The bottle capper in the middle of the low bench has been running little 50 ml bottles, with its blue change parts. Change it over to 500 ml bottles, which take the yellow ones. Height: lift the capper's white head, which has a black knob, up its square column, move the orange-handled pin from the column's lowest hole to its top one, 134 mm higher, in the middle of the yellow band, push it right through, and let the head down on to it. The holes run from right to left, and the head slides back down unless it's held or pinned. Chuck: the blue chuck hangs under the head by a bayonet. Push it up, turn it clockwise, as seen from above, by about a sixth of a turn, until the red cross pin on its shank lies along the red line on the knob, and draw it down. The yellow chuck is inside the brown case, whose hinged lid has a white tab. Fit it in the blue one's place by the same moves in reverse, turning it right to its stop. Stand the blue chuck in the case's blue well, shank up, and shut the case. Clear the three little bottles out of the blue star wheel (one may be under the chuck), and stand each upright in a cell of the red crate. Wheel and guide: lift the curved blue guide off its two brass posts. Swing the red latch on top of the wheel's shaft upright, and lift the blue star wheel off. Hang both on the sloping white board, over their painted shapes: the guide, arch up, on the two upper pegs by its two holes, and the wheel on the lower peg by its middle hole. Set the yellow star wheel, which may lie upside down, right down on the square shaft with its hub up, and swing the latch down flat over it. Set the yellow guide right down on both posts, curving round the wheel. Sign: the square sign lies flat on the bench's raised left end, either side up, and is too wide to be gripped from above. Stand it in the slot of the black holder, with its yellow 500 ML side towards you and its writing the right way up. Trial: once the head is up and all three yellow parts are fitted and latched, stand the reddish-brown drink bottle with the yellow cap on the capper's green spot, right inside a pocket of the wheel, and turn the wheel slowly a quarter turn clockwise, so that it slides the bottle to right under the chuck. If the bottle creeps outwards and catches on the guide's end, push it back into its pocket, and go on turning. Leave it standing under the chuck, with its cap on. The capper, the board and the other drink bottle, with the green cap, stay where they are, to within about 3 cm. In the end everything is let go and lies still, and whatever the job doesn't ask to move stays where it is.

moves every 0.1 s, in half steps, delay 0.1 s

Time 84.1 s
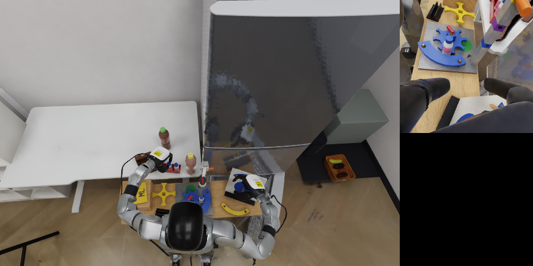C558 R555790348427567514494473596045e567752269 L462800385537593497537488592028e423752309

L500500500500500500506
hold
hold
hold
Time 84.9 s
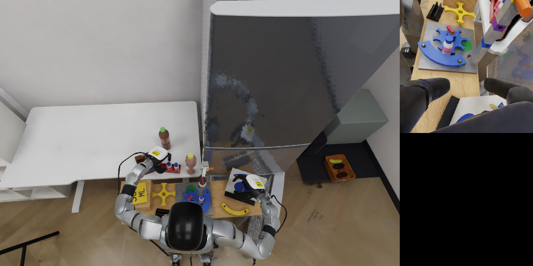C558 R555790348427567514494473596045e567752269 L459796382534594494539492592043e420750308

L538468426492518492500
L527478452494512494500
L534488460498510494500
L544500458496508492500
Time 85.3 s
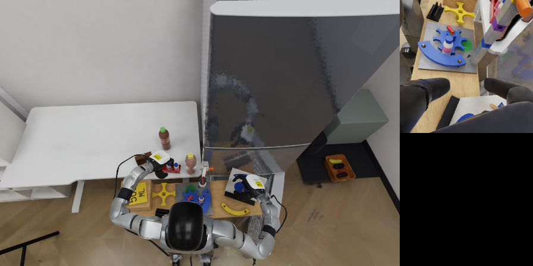C558 R555790348427567514494473596045e567752269 L464791372535593486548495588043e417748303

L555506445495510490500
L542500462498506492500
L546506465498506492500
L554514463500506492500
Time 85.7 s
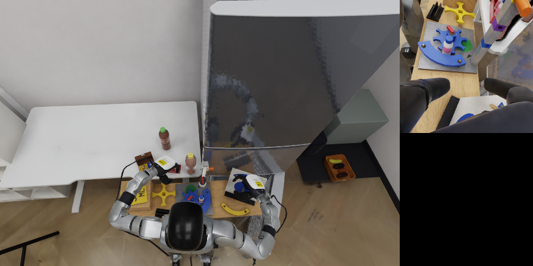C558 R555790348427567514494473596045e567752269 L472792363538591482552496585043e417749300

L564524454498506492500
L546522465498504496500
L548522471500504494500
L556528469500504492500
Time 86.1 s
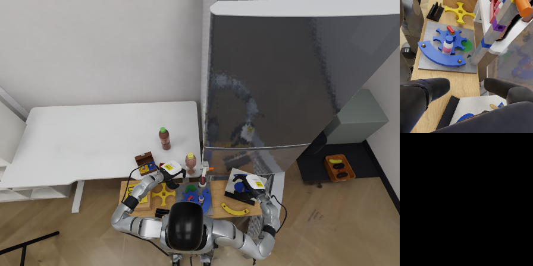C558 R555790348427567514494473596045e567752269 L482795357541589479555494583043e418753298

L568536460498504492500
L548526469498504496500
L548532471500504496500
L554538469500504494500
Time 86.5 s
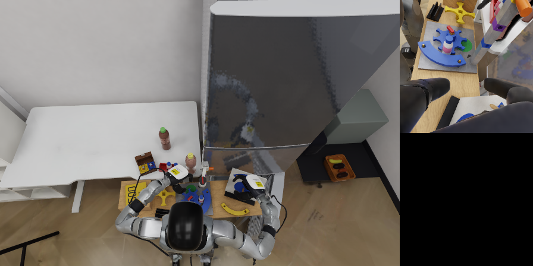C558 R555790348427567514494473596045e567752269 L491799352545587477556492582043e422759297

L566546466498504492500
L549538473
L535540476
L529540476
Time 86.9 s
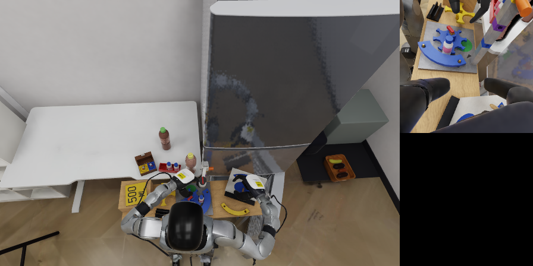C558 R555790348427567514494473596045e567752269 L500804348548585476557491582043e426763296

L529540476500502498500
L525534477
L521528479
L521522479
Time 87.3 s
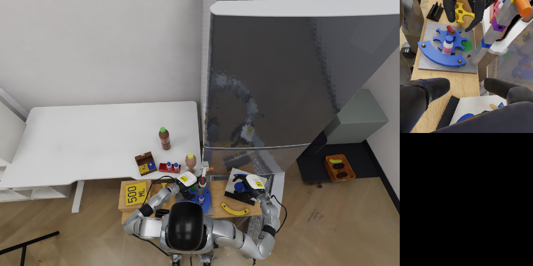C558 R555790348427567514494473596045e567752269 L503810347548585477556490582043e429766295

L519520481
L517520481
L517518481
L519518479
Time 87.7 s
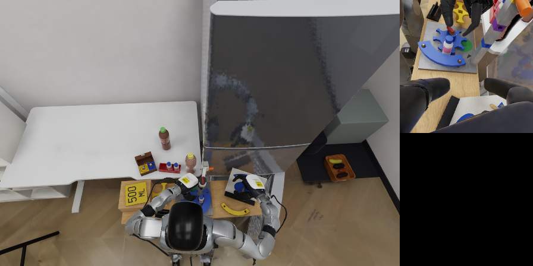C558 R555790348427567514494473596045e567752269 L505812346548585477557490582044e430767295

L517514481
L513510483
L509506483
L511504485
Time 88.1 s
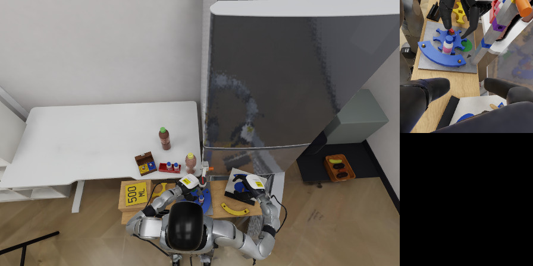C558 R555790348427567514494473596045e567752269 L506814345548585477556490582044e431767295

L511502485
L511502485
L507502488
L506500492
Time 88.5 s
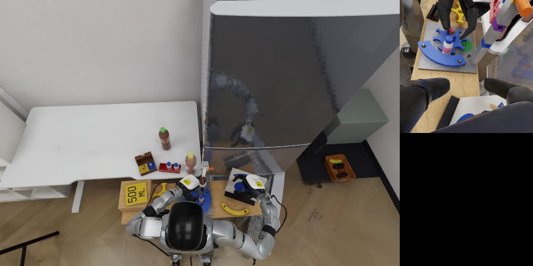C558 R555790348427567514494473596045e567752269 L507815344548585476557491582044e431768294

L504498496
hold
hold
hold
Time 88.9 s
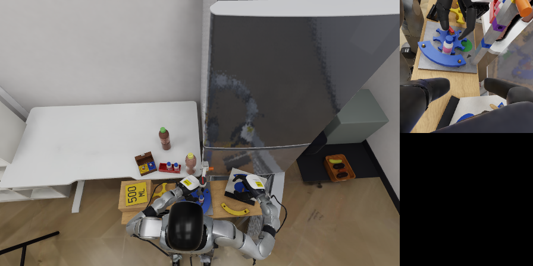C558 R555790348427567514494473596045e567752269 L507814343548584476557490581044e432768294

hold
L506510496
L510518493
L512524491
L506522494
L504520494
